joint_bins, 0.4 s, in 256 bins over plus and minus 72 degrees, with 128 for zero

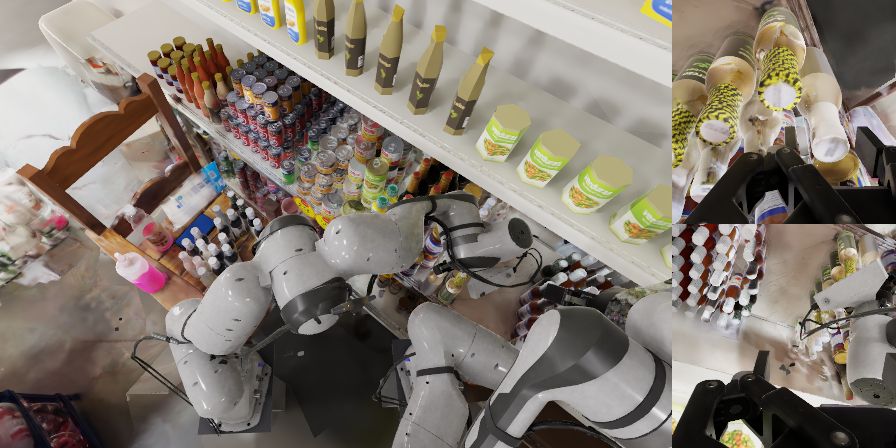R joints -33 -90 -15 -138 -11 76 -22, 39 -431 664, 42 -22 -88, 38 93 -5, 89. L joints -62 34 -12 -89 20 113 -105, 253 -336 284, 16 18 -97, -38 92 10, 52. Camera -127 13 1275, 48 -3 -88, -4 -100 1

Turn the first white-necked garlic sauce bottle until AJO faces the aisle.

128 128 128 128 128 128 128 255 130 117 126 118 131 135 141 150
